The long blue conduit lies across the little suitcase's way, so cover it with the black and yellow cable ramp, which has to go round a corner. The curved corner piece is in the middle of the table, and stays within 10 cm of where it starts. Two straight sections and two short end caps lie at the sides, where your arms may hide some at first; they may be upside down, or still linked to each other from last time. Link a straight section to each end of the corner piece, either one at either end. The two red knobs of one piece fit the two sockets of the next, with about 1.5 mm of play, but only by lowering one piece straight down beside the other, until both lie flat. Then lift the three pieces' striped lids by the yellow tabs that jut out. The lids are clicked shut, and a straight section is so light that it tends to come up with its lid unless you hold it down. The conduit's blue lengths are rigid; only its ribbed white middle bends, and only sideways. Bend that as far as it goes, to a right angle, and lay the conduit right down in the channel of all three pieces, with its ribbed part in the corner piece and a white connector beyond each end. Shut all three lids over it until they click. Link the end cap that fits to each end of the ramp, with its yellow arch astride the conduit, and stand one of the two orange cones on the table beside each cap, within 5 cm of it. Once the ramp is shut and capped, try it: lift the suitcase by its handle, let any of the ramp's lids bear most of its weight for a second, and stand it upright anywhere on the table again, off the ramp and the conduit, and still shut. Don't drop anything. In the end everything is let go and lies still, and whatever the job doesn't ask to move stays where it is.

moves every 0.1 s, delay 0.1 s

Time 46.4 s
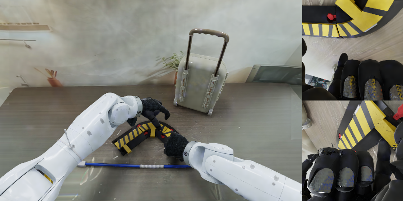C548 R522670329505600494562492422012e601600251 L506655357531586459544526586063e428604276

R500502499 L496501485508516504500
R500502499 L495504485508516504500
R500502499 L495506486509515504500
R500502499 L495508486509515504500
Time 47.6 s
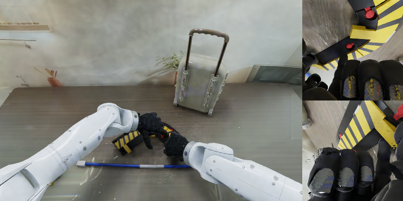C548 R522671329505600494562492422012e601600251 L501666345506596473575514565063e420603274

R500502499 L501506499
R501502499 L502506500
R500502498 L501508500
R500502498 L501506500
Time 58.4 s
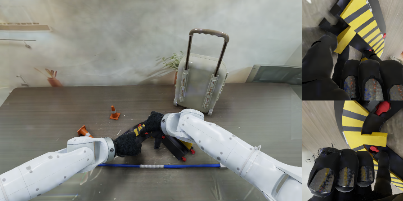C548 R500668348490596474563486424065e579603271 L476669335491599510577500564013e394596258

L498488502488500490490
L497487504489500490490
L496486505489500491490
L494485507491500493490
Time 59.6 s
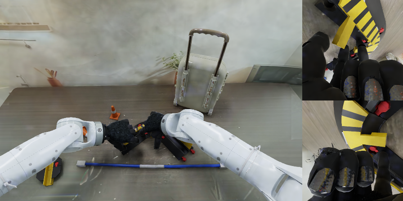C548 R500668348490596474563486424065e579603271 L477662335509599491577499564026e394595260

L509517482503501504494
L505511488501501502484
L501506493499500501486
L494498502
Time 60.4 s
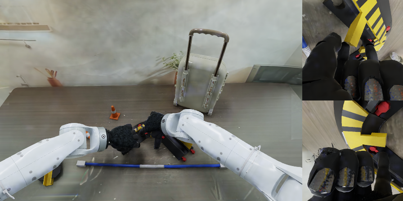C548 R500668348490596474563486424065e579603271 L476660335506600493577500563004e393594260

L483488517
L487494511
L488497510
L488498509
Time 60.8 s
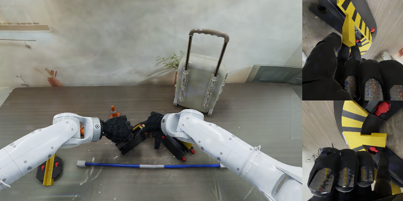C548 R500668348490596474563486424065e579603271 L472656340506600493577500563004e392592261

L488498511
L490499509
L492500507
L493501506
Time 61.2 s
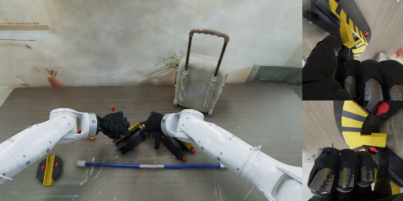C548 R500668348490596474563486424065e579603271 L469655343506600493577500564004e392591263

L493502506
L492502506
L492501505
L494502503
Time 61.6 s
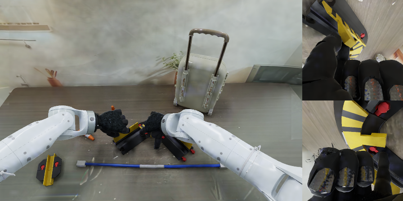C548 R500668348490596474563486424065e579603271 L467655346506600493577500564004e393591264

L496502501
L497502500
L497502500
L497502499
L498502499
L498501499
L498501500
hold
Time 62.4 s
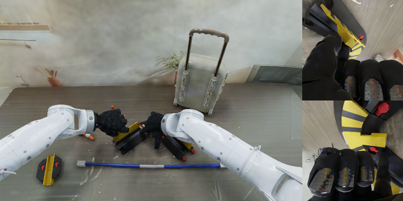C548 R500668348490596474563486424065e579603271 L466655346505600493577500564004e393591264

hold
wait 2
R501497499 L500493499
R502493498 L501487499
R500479499 L503479499
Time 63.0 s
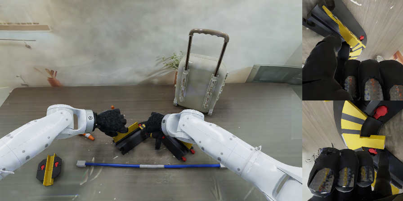C548 R502669347492596473563484424065e580603271 L466653346505600492577501564004e392590264

R497466500502499501500 L503475498
R495470504507494500492 L502482500
R494479507510489500492 L502492501
R495490506511486499492 L501498500
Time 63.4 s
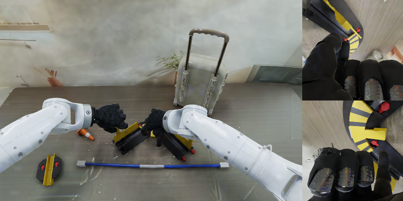C548 R502660347495598479569488428059e583601271 L466647345505600493577501564004e390588263

R495495506512485498495
R495498505512485498493
R496498506512485498495
R496499506512485498493
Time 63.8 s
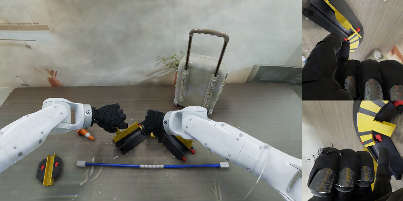C548 R501661349502600496582496444049e585598273 L467647345505600493577501564004e390588263

R496498506512486498495
R496498506512486498493
R496498506512485498495
R496498506512485498500
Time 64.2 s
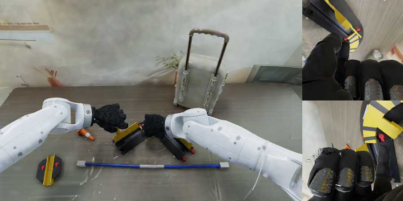C548 R501662350506599513593500462038e587595275 L467647345505600493577500564004e390588263

R496498506512485498500
R496498506512485498500
R496498506512485498500
R497505505509489498500
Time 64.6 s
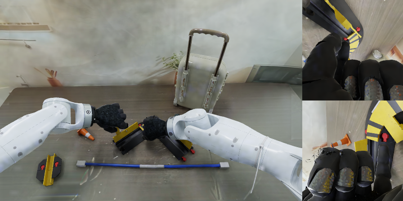C548 R500663352505595532599500483038e587593277 L467646345505600493577500564004e390588263

R497509504506493499500
R495506502503495500500
R495503502
R495502502
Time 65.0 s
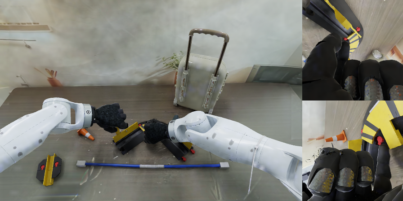C548 R501667353506593536599498489038e585593278 L467646345505600493577500564004e390588263

R495503501
R495504500
R494504499 Le498495502
R495504499 Le498495502
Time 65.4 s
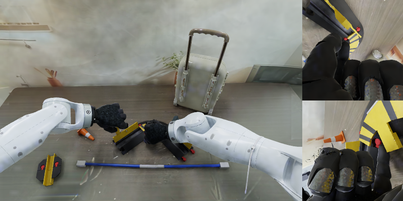C548 R500669354505593537599499489038e584593278 L467646345505600493577500564004e390588264

R496506498
R500500500500500500500 L500500500
R500500500
R499495499
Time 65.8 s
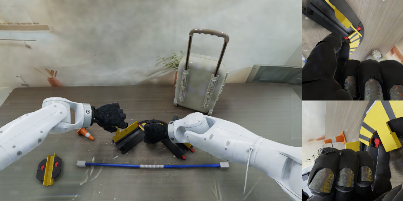C548 R501669354505593537599499489038e584593279 L467646345505600493577500564004e390587264

R498495500
R498495500
R498495501 L500499501500500500514
R498496501 L500499501500500500514
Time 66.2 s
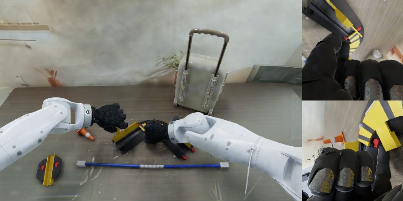C548 R501669353506593537599498489038e584593278 L467646345505600493577500564010e390587264

R497496502 L500500500500500500507
R497496502
R497496501
R498497501
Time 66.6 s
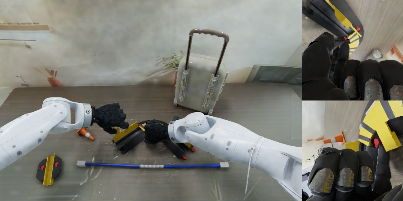C548 R501669354506593537599498489038e584593278 L467646345505600493577500564016e390587264

R498497501 L500500500500500500516
R498498501 L500500500500500500516
L500500500500500500508
hold
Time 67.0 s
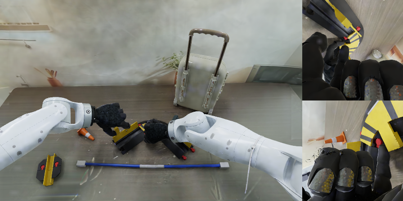C548 R500668354505593537599499489038e584593279 L467646345505600493577500564031e390587264

hold
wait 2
R500492500 L500497500
R500485500 L500493500
R501478501 L500483500
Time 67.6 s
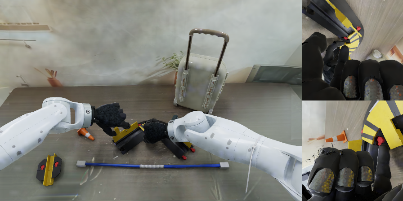C548 R500666354505593537599499489038e585592279 L467645345505600493577501564031e389586264

R501475500 L500474501
R501483501 L500479502
R500492501 L500487501
R502498499 L500492500
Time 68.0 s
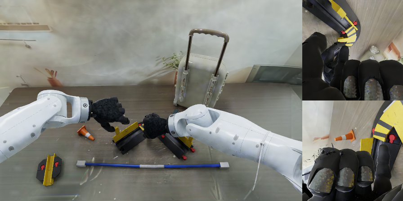C548 R500659354505593537599499489038e588590279 L467638345505600493577501564031e388584264

R502498500 L500492501
R502499501 L500495501
L500498501
hold
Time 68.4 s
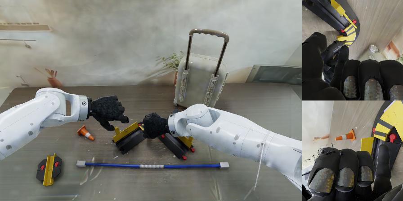C548 R500658354505593537599499489038e588590279 L467637345505600493577500564031e387584264

hold
R500506501500499501500
R498511501500498501500
R497517499500498501500
R497519497
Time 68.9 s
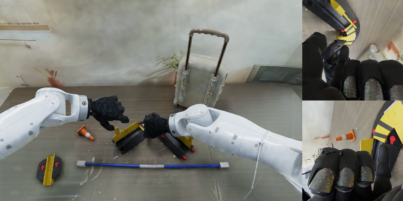C548 R499661355503592538600501491038e586591279 L466636345505600493577500564031e387584264

R499519498
R499514498499499500500
R500512498
R500511498
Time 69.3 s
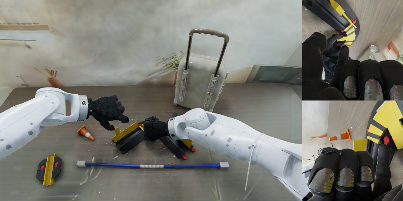C548 R499666355502593537600501492038e584592279 L466636345505600493577500564031e387584264

R499511497
R499510497
R499507497
R499506498
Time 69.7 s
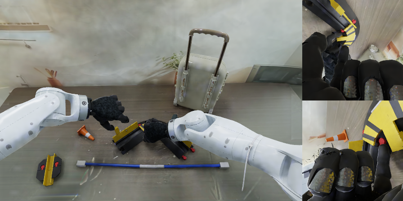C548 R499669355502593537600501492038e583593279 L466636346505600493577500564031e387584264

R499507498
R499506497500499499463
R500504497500499499463
R500502498500500500486
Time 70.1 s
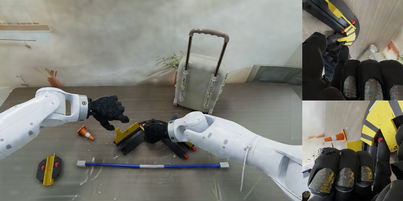C548 R499670355502593538600501492017e582594279 L467636346505600493577500564031e387584264

R500502498500500500486
R500502498500500500486
R500502498
R500502498
R500502498
R500502498
R500502498
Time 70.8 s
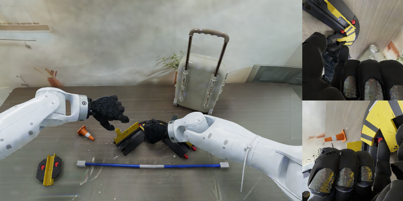C548 R499670355502592538600501492017e582593280 L467636346505600493577500564031e387584264

R500502498
R500501499
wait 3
R500498499495499500490
R500495499491499501490
R499491503488500501490
R500488505486501501490
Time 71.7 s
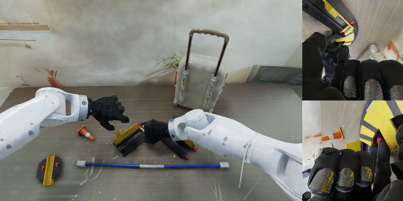C548 R499670353501597526600500493016e580592281 L467636346505600493577500564031e387584264

R500485508486501501490
R500483509486500502490
R500481512487501502490
R500479515489501501490
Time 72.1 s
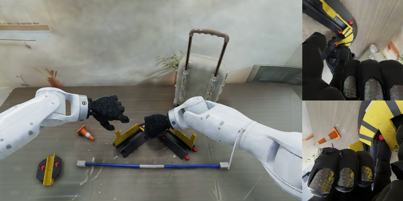C548 R500666353500600502600500494016e575589286 L467636346505600493577500564031e387584264

R500478517493501501506
R500479519495501501500
R500486514498502501515
R500491510501503501515
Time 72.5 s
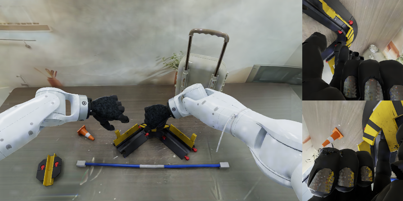C548 R499660356500600492600500493019e571586289 L467636346505600493577500564031e387584264

R499500498501507501507
R497506489501511501500
R494509482501513501500
R491507482501513502500
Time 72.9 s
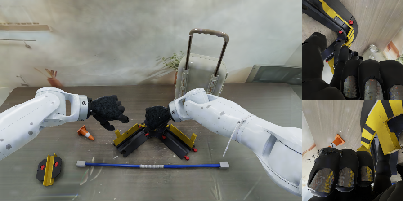C548 R499664352499600492597499476026e577591284 L467636346505600493577500564031e387584264

R492504486501511502488
R495502491501509501488
R497498499501505501487
R498495504501501501492
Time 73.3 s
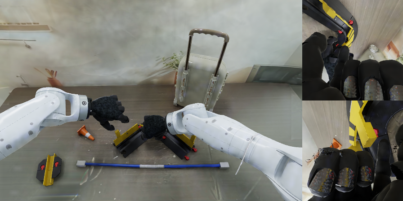C548 R498667347498600492595499468009e580595279 L467636346505600493577500564031e387584264

R500487514
R501480521
R501476525
R501476525
